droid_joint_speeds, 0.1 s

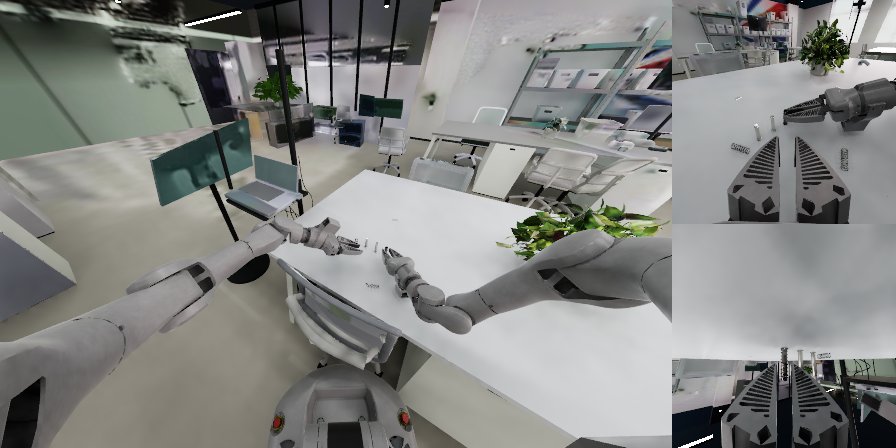R joints 20 -45 -143 -94 -97 -51 49, 634 -220 43, 93 8 -35, -9 100 -1, 24. L joints 7 27 56 -62 -28 8 -50, 611 -82 88, 19 -84 -50, -97 -23 0, 28. Base. Camera 53 25 667, 78 -2 -62, -2 -100 0

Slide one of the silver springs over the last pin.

[-0.01, -0.02, 0.00, 0.01, 0.00, -0.02, -0.03, 0.78, 0.00, 0.00, 0.00, 0.00, 0.00, 0.00, 0.00, 0.75, 0.000, 0.000, 0.00]
